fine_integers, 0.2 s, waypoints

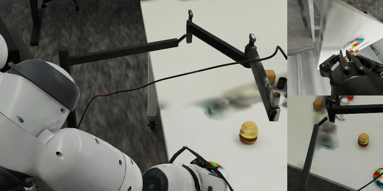R 552 -265 829, 75 30 -58, -3 90 43, 21. Camera 7 -872 1614, 39 74 -55, 88 -47 0
55203,-26455,82930,1979,22328,5232,2149

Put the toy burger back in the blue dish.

55402,-26754,84894,1891,22390,5091,2167
